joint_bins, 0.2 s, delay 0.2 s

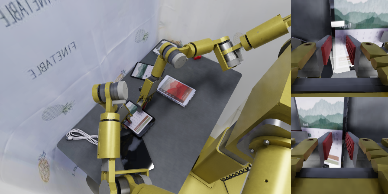R joints -51 108 -152 68 32 -75 -111, 479 75 44, 9 43 -90, -3 -90 -44, 26. L joints -133 -84 143 -82 -48 97 -51, 482 192 45, -8 -20 -98, -5 -98 21, 26. Camera 187 444 876, 32 -44 -84, -82 -58 0

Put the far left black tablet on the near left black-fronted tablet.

128 128 128 128 128 128 128 74 128 128 128 128 128 128 128 74
